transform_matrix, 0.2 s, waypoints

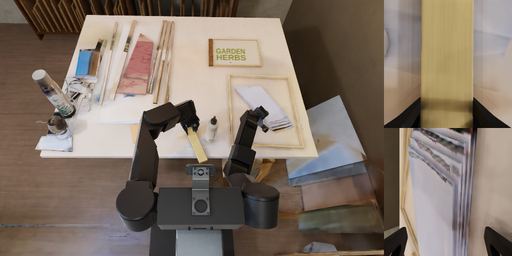R 571 -408 46, 38 -72 -59, -31 50 -81, 74. L 486 11 24, -40 -15 -90, -35 94 0, 46. Camera -153 45 1208, 49 -3 -87, -2 -100 2
right matrix: -0.871 -0.312 0.379 0.571 -0.490 0.497 -0.716 -0.408 0.035 -0.810 -0.586 0.046; gripper: 0.074
left matrix: -0.846 -0.348 -0.404 0.486 -0.315 0.937 -0.149 0.011 0.430 0.001 -0.903 0.024; gripper: 0.046

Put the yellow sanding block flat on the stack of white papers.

right matrix: -0.846 -0.307 0.436 0.565 -0.533 0.461 -0.710 -0.384 0.017 -0.833 -0.553 0.090; gripper: 0.075
left matrix: -0.822 -0.389 -0.416 0.480 -0.338 0.921 -0.193 0.023 0.458 -0.018 -0.889 0.072; gripper: 0.000
